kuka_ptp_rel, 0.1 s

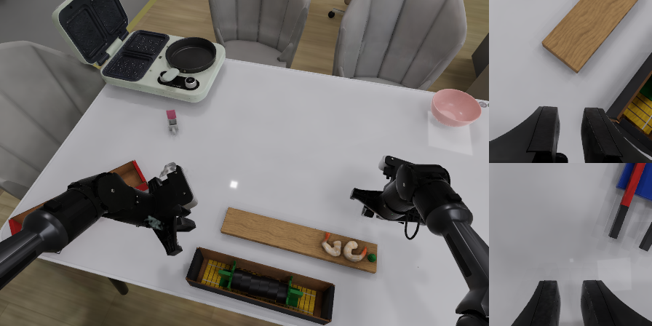R joints 9 118 -93 -3 57 21, 453 -228 48, 19 0 -98, -16 -99 -3, 13. L joints -8 87 -54 -35 46 69, 317 169 118, 28 -42 -87, -83 -56 0, 14. Camera 105 -3 695, 54 12 -83, 22 -97 0

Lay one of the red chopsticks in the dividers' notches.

R: PTP_REL {A1 -0.43, A2 1.06, A3 -1.28, A4 -1.35, A5 0.04, A6 3.78}
R: GRIP(13.0)
L: GRIP(13.2)
